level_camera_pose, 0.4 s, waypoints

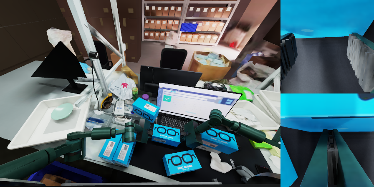R 300 747 267, -35 94 0, 23 8 97, 0. L 78 758 322, 48 85 20, -22 34 -91, 51. Base. Camera 810, 0 70 72, 100 0 0
R575687317465594500523508597000 L519689330548585520478534409051 B500500500

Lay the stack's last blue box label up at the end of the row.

R574686317462593501523508597000 L520689331550584520479534409050
